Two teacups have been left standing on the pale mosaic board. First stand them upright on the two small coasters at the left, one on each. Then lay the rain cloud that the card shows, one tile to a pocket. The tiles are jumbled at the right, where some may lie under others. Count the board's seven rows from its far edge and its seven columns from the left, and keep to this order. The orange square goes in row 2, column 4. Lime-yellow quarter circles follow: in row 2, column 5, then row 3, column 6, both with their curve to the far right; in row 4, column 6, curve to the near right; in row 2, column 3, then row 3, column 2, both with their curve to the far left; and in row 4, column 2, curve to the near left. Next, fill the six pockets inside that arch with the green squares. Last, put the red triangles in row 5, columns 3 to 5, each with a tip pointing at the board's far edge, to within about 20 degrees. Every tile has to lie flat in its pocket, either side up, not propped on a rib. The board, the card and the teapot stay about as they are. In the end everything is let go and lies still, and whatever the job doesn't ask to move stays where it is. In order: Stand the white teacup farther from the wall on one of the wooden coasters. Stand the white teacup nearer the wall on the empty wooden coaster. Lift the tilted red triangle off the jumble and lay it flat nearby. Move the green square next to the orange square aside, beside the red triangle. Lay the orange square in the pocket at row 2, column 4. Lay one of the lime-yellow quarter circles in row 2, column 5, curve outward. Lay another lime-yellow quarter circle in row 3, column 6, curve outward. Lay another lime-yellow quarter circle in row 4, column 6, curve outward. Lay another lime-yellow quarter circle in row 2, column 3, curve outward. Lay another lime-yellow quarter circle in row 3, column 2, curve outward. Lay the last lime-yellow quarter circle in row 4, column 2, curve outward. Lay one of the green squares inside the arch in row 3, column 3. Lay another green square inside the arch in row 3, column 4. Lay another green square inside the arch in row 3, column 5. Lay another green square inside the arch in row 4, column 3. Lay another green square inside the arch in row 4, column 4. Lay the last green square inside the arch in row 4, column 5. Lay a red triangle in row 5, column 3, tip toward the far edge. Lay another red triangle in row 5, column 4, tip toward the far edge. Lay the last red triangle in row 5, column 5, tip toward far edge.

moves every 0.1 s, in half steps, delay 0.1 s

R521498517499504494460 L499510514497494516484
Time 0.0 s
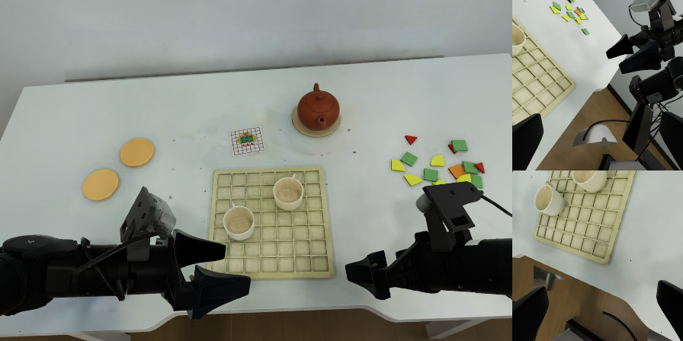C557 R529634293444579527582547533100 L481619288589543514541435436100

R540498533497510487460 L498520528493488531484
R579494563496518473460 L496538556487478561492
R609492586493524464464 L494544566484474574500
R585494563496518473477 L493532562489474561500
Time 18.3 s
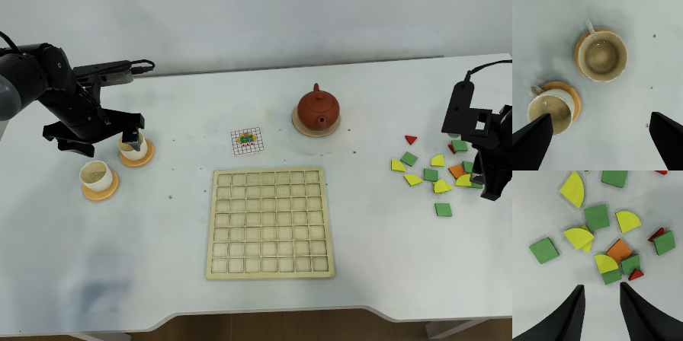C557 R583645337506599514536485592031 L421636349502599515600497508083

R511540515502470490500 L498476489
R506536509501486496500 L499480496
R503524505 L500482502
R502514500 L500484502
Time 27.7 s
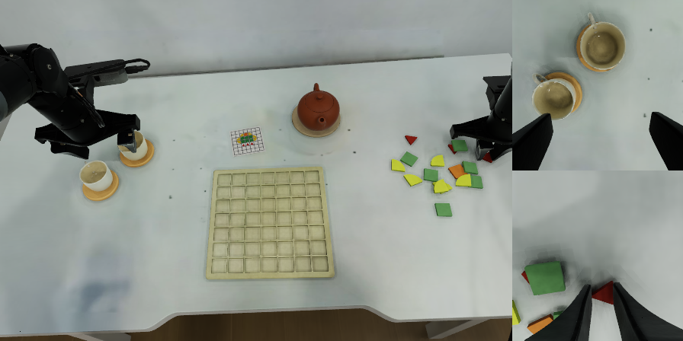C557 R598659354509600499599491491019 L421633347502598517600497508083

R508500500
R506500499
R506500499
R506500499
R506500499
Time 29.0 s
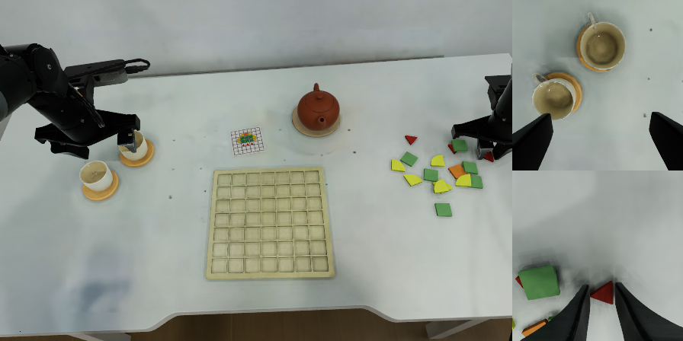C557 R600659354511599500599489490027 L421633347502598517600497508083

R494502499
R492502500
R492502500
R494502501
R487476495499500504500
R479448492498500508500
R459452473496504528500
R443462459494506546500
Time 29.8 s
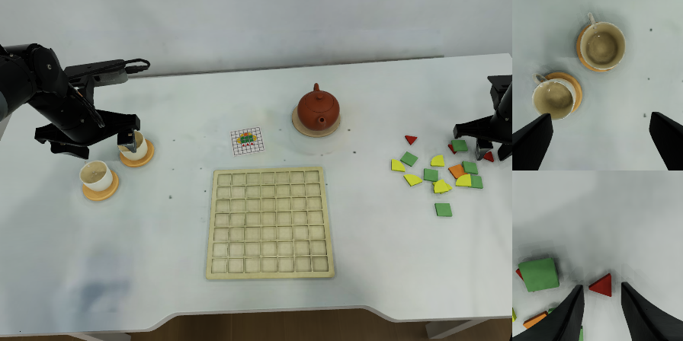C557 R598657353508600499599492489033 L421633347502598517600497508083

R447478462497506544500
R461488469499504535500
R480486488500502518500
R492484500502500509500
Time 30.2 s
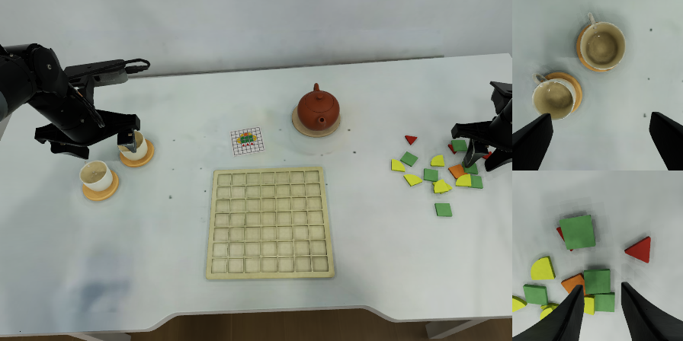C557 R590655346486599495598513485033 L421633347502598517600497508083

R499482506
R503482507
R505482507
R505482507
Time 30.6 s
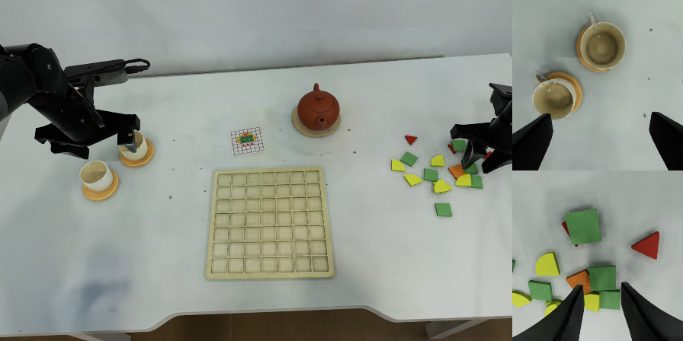C557 R589655345484599494598515485033 L421633347502598517600497508083

R505484507
R505488507
R503492507
R501496504
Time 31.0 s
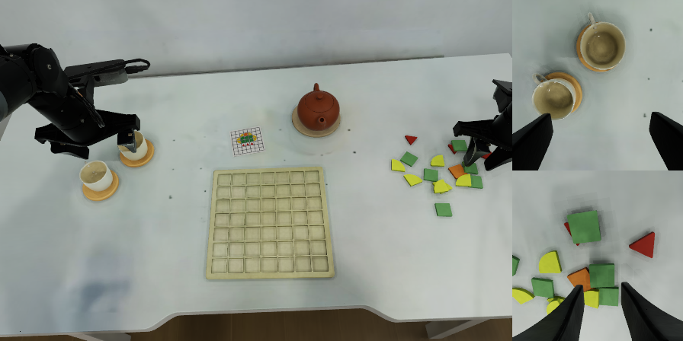C557 R589653346484599496598515485033 L421633347502598517600497508083

R500500500
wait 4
R500512502
R498524502
R498530502498500502500
R496536499
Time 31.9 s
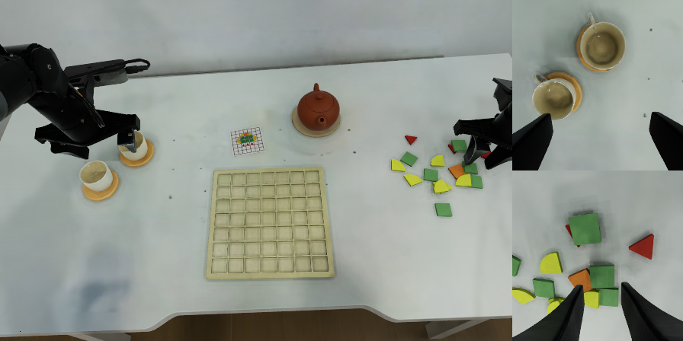C557 R589654346484599496598516486033 L421633347502598517600497508083

R496532499497500504500
R496526501
R498520502
R500516502
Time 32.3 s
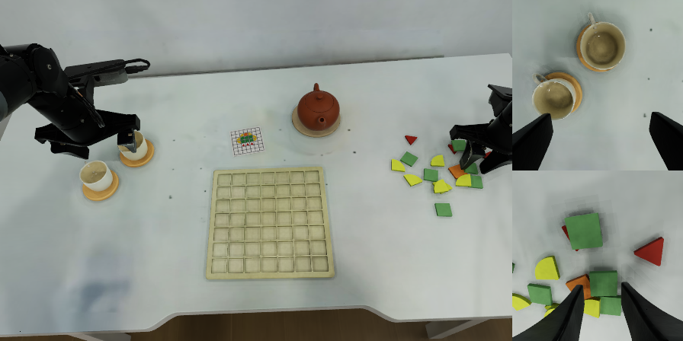C557 R588657346482598495597517486033 L421633347502598517600497508083

R500514500
R500512500
R500512500
R500512500
R500510500
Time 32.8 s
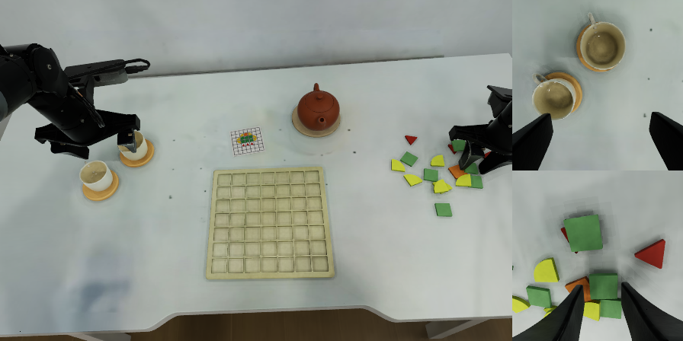C557 R588658346482598495597517485033 L421633347502598517600497508083

R500506500
hold
hold
R500502500500500500479
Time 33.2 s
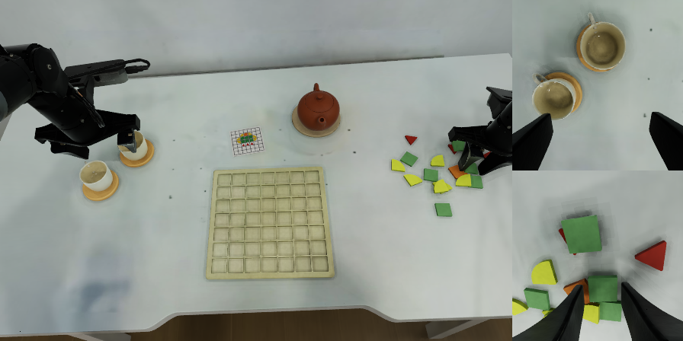C557 R588658346482598495597517485033 L421633347502598517600497508083

R500502500500500500479
R498502500500500500488
R498500500500500500489
R500500500500500500489
R498500500500500500489
R503478496
R507454495
R535446481502500488490
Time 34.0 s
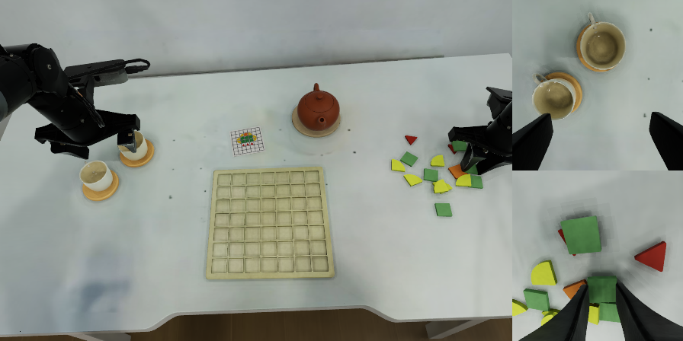C557 R588658346482598495597517485024 L421633347502598517600497508083

R564444468507502475490
R577470463509502469490
R577496465509502467490
R555522479509502477490
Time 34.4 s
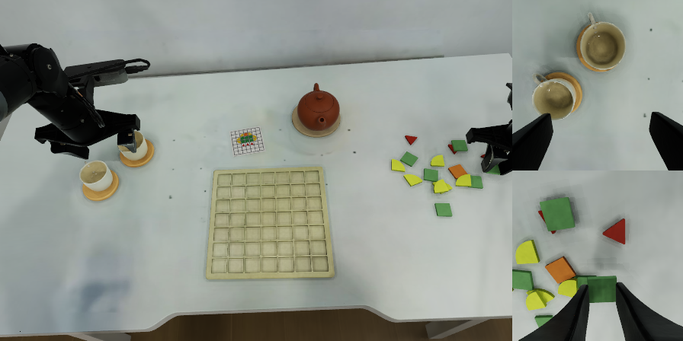C557 R596653341492600497599508486024 L421633347502598517600497508083

R535536489507500487490
R521530498504500493490
R514526501
R510512502
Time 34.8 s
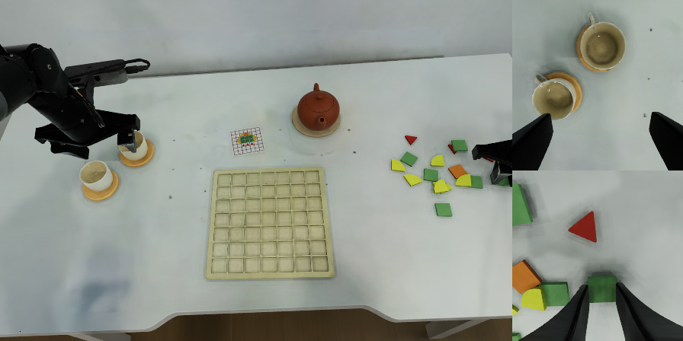C557 R600659339498600500599502485024 L421633347502598517600497508083

R510502502
R510502502
R510502502
R508502502
R510502502
R510502502
R508502502
R508500502
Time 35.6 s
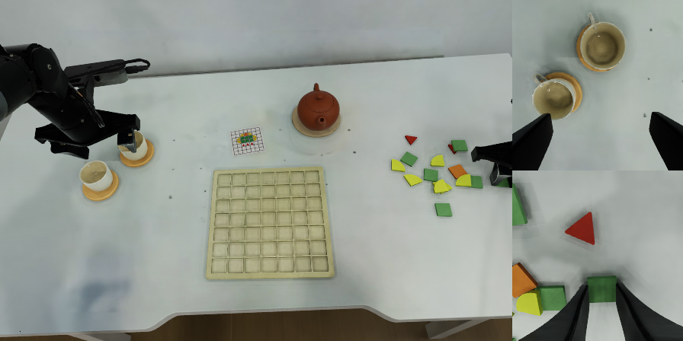C557 R601659339499600500599501486024 L421633347502598517600497508083

R506502501
R504502501
R502500500
R500500498500502500514
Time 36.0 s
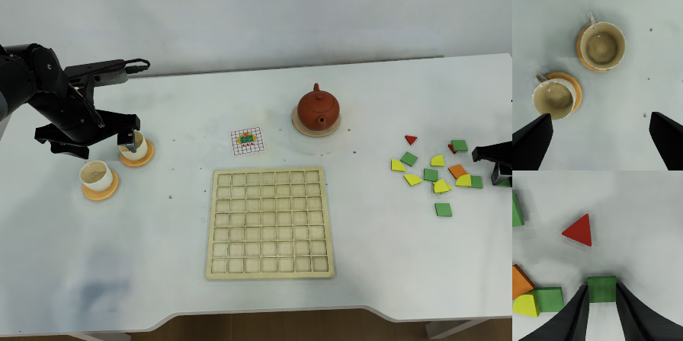C557 R601659339500600500599500486024 L421633347502598517600497508083

R500502498500502500511
R500500498500500500507
hold
hold
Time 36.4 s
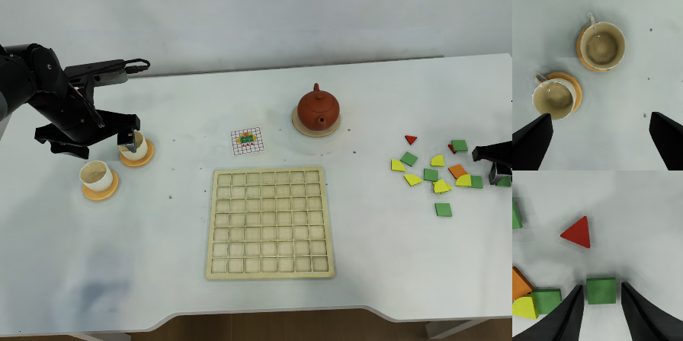C557 R602659340500600501599500486034 L421633347502598517600497508083

hold
R495480497
R490460498
R460444508498476502500
R428432522500452500500
R405442533500436498500
R397458536500430498500
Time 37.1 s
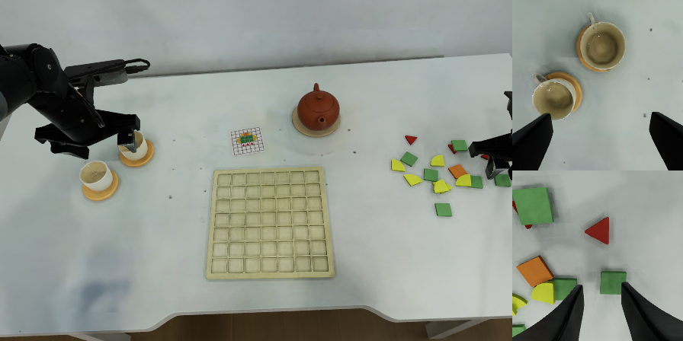C557 R597654342500600500600500499034 L421633347502598517600497508083

R416480529502442498500
R436496523502454500500
R463508513500474500500
R478512506500486500500
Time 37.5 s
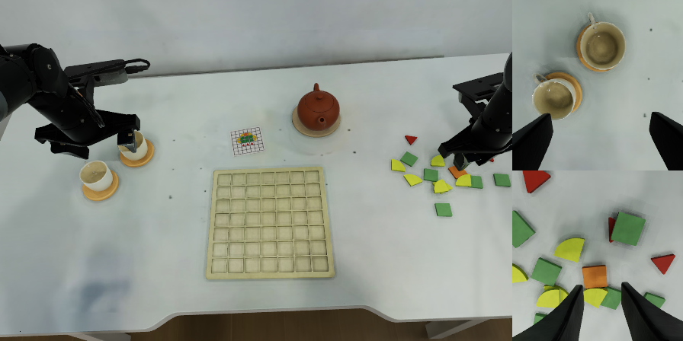C557 R584653346501600501596499529034 L421633347502598517600497508083

R487502505502494500500
R491494506
R491492502
R489492502
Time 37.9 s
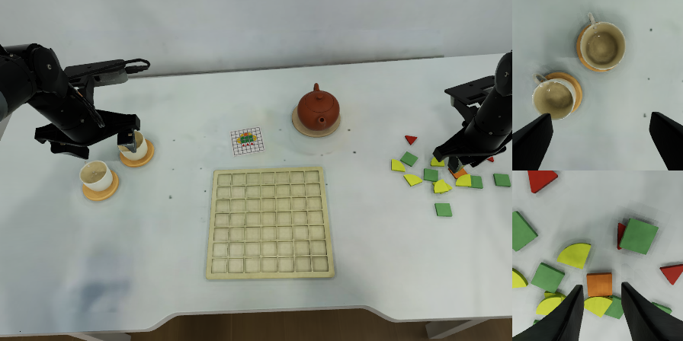C557 R583655346501600500595499532034 L421633347502598517600497508083

R489490502
R489490502
R492490500
R494492501
R496492501
R498494500
R498496500
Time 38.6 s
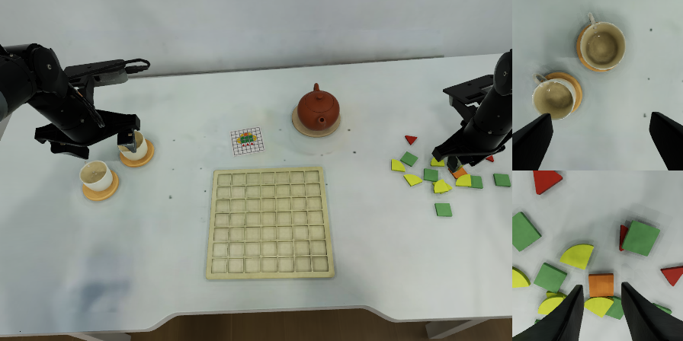C557 R582655347501600501594499533034 L421633347502598517600497508083

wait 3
R498510500500502502500
R498518502500504502500
R498524500
R498532500496504501500
R498530500
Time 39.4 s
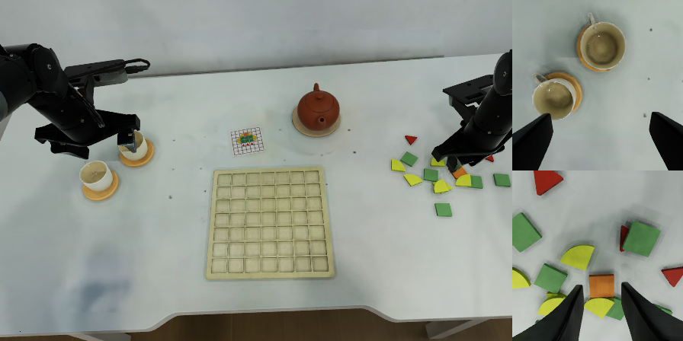C557 R582655347501600501594499533034 L421633347502598517600497508083

R498526500
R499516504
R499512506
R499510504
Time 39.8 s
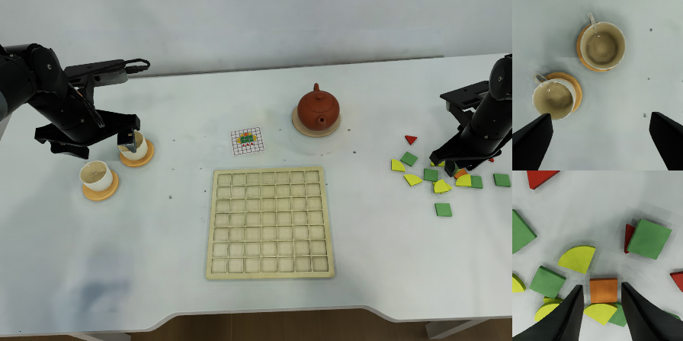C557 R582658346501600499594500533034 L421633347502598517600497508083

R499510504
R499510504
R499510504
R499508504
R500504502
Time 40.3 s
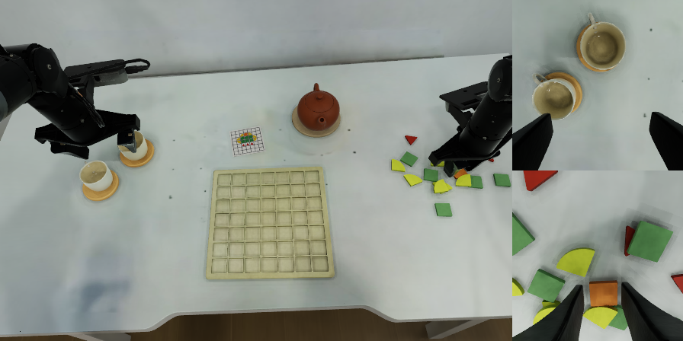C557 R582659346501600499595500532034 L421633347502598517600497508083

hold
hold
hold
R500500500500500500478
R500500500500500500478
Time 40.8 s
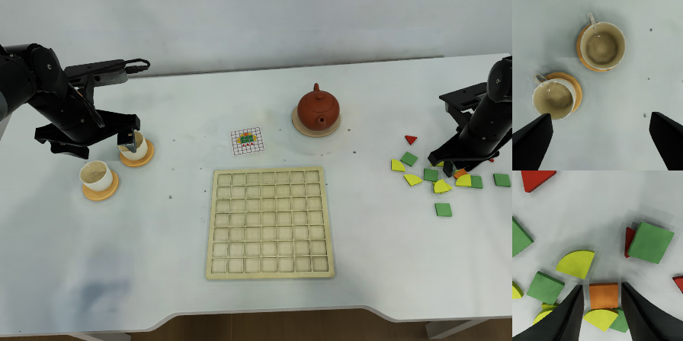C557 R582659346500600499595500532029 L421633347502598517600497508083

R500500500500500500488
R500500500500500500489
R500500500500500500489
hold
R498476500
R496454497
R454440494504482499490
R412436492508464500490
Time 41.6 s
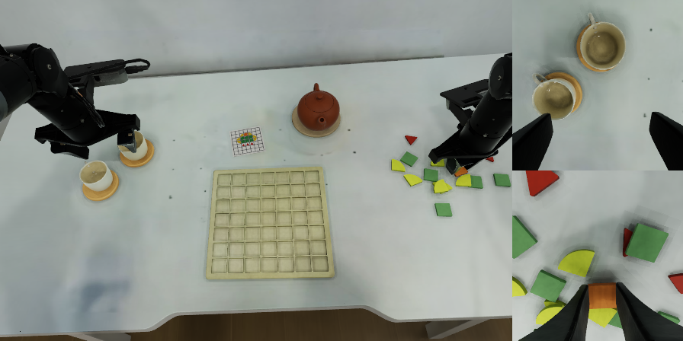C557 R581656347501600501595499532024 L421633347502598517600497508083

R370456485510448500490
R351478479510438500490
R345490478512436501490
R344492484516436503490
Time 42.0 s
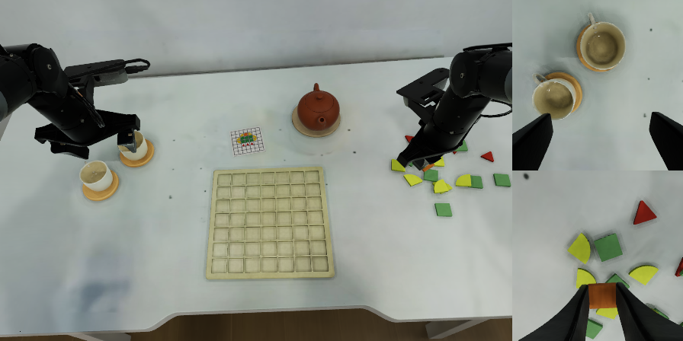C557 R560650345498600506583498556024 L421633347502598517600497508083

R343492488517436506490
R343492488515436505490
R343492488515436507490
R341494489514436509490
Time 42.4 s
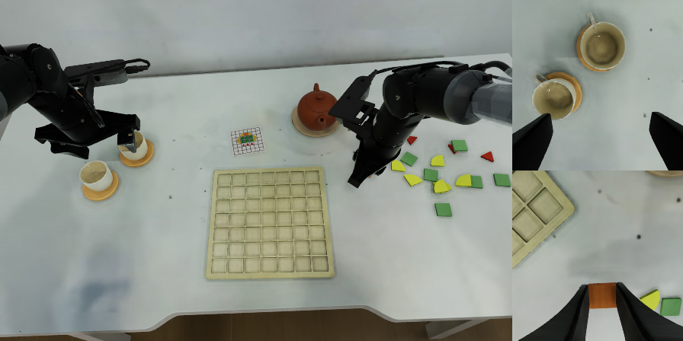C557 R533649343492599512557494582024 L421633347502598517600497508083

R343496490512438511490
R343496488510438510490
R355496488508442510490
R368498487508448510490
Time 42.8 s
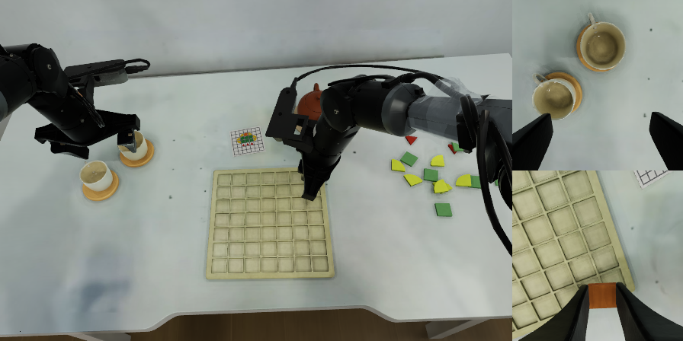C557 R506649341481597514526491596024 L421633347502598517600497508083

R402512490505458507490
R428526491503468507490
R462530494502480502490
R482526496500490500490
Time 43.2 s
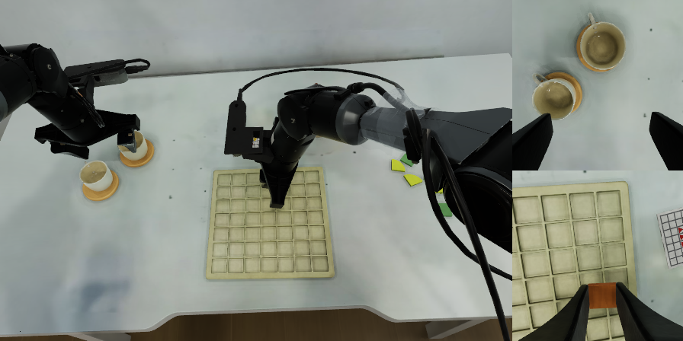C557 R490652339473596511505489599024 L421633347502598517600497508083

R493512503
R495502503
R495496503
R497496504
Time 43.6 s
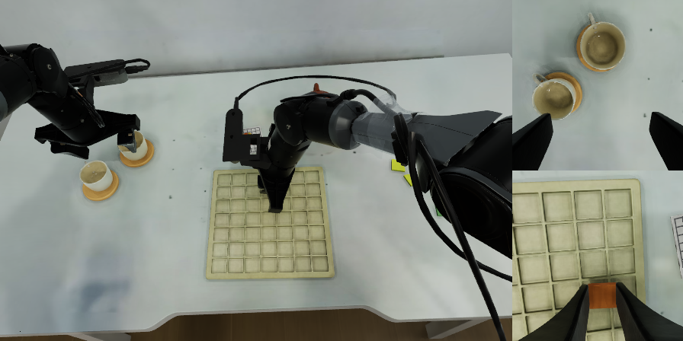C557 R489655339473596510503490599024 L421633347502598517600497508083

R497496504
R497496504
R497496504
R498496502
hold
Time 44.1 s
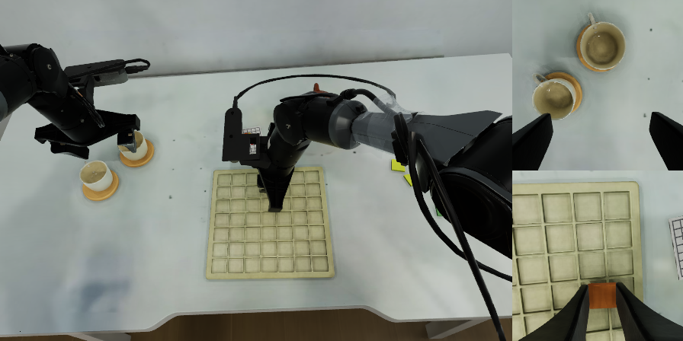C557 R488654339473596511502489599024 L421633347502598517600497508083

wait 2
R501512496498500500490
R502526492495500497490
R502526492
R504518493
R501508496
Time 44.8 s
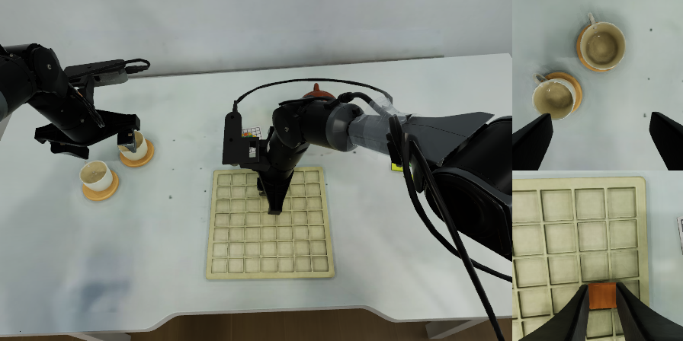C557 R488657339474596509502491600024 L421633347502598517600497508083

R503506496
R503506496
R503506496
R508504489495500495490
R516504483493500492490
R515504485493500492490
R513502488495500495490
R512500490495500495490
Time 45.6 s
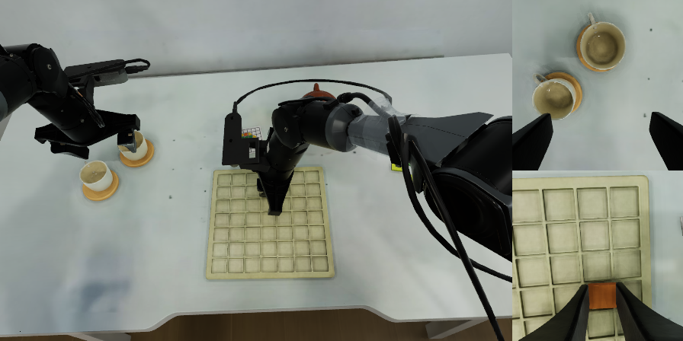C557 R488657338474596509502491600024 L421633347502598517600497508083

R512502490495500495490
R512502490497498495490
R510502492
R509502494
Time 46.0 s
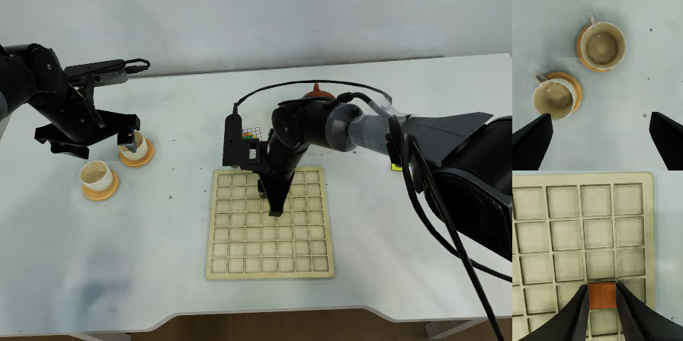C557 R489657337475597507501493600024 L421633347502598517600497508083

R509500496
R507500495
R505500497
R504500499
hold
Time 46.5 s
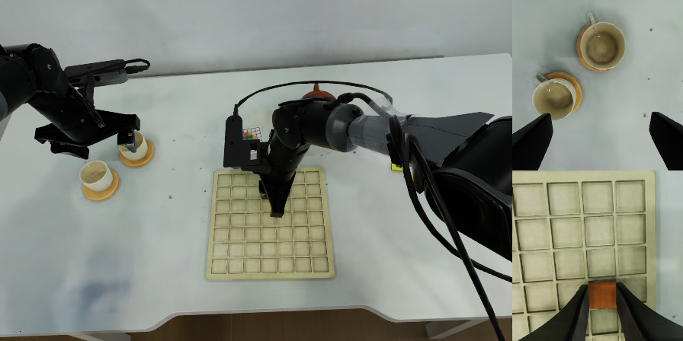C557 R490657337476597507501493600024 L421633347502598517600497508083

hold
hold
hold
R500498500500502500514
R500498500500502500511
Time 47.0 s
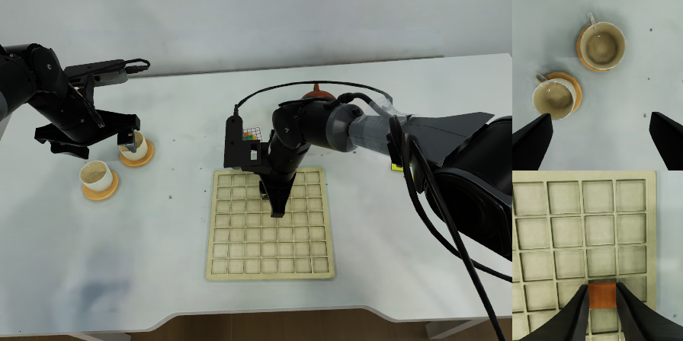C557 R490657337476597507501493600025 L421633347502598517600497508083

R500500500500500500507
R497498504
R497496505
R497496504
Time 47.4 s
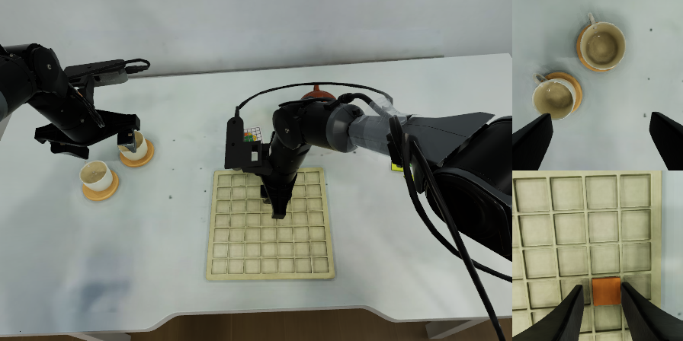C557 R490657336477597506501494600034 L421633347502598517600497508083

R497498504
R497498504
R497498504
R497498504
R497498504
R497498504
R497498504
R497498504
R497498504
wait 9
R506480499
R510458500
R552452507497504493500
R595458514495508487500
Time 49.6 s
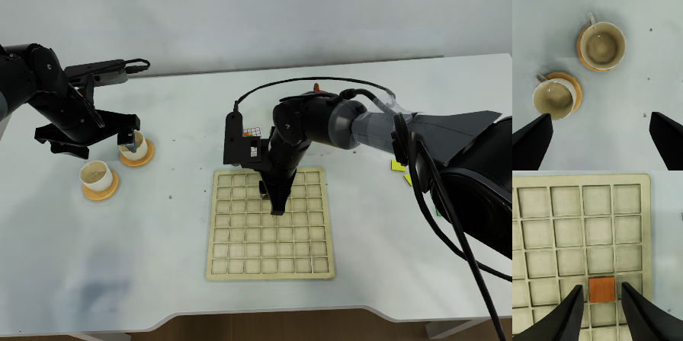C557 R490654337475597507501493600034 L421633347502598517600497508083

R636478522493512482500
R657496523492512480500
R661504520490510478500
R660504517490510480500
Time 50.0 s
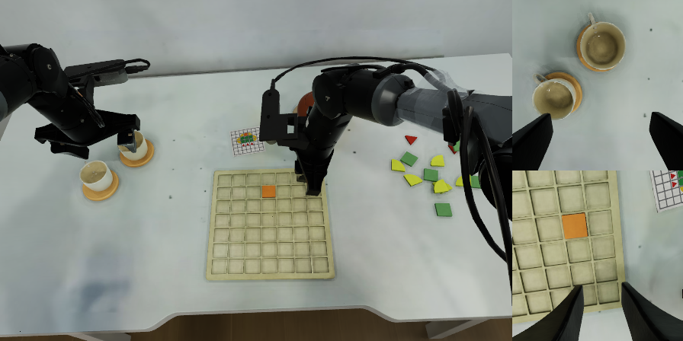C557 R510648343483598508508493599034 L421633347502598517600497508083

R658502519490510480500
R656502518490510480500
R642506513490510481500
R629508509489508483500
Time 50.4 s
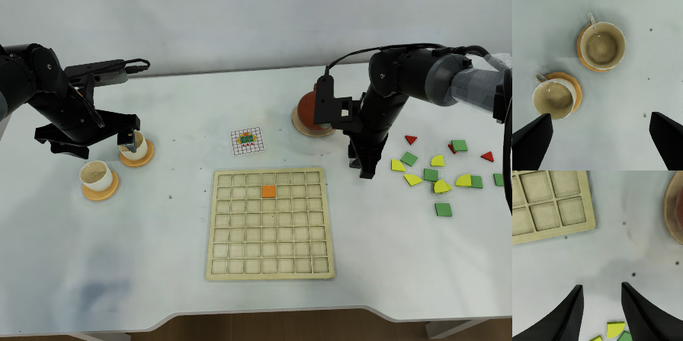C557 R535648349493600507515494599034 L421633347502598517600497508083

R599520506490506488500
R575530503492504490500
R543536499493500492500
R524536495493500496500
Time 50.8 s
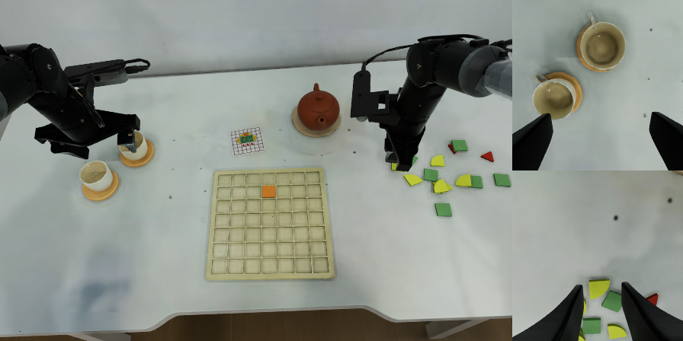C557 R550650351499600504519496598034 L421633347502598517600497508083

R510526492495498497500
R506518491
R506512493
R504512491
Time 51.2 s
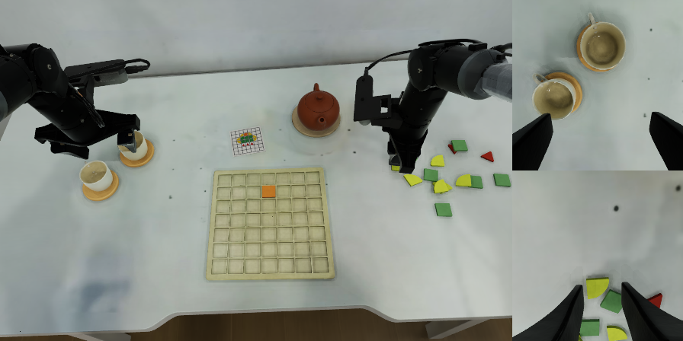C557 R552652352500600504519497598034 L421633347502598517600497508083

R504512491
R504510491
R504508493
R503504495
hold
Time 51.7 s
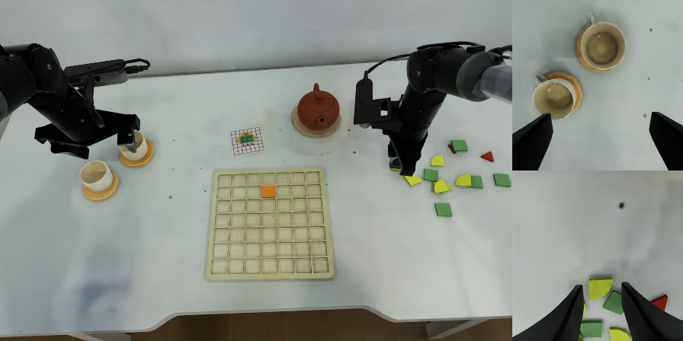C557 R552654351501600502518498598034 L421633347502598517600497508083

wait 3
R500510500
R500518500498502500500
R500526502
R500526502
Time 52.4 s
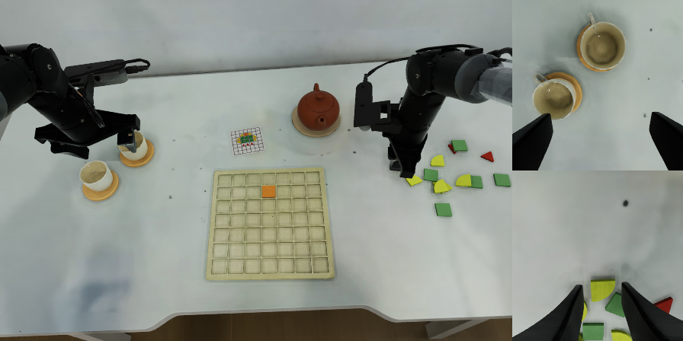C557 R552656350501600501518499598034 L421633347502598517600497508083

R499520504
R499516504
R499508504
R499504504
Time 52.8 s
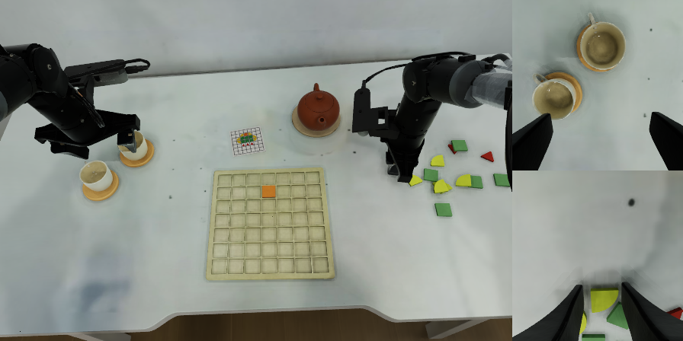C557 R552659350501600500518499598034 L421633347502598517600497508083

hold
hold
hold
R500500502500502500478
R500500502500502500478
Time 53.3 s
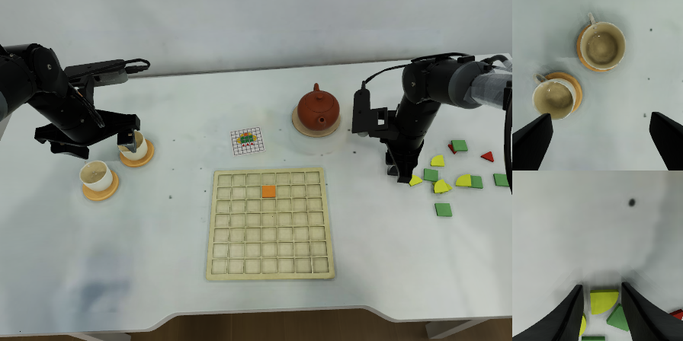C557 R552659350501600500518499598029 L421633347502598517600497508083

R500500502500502500488
R500498502500500500490
R500500502500500500490
R500500502500500500489
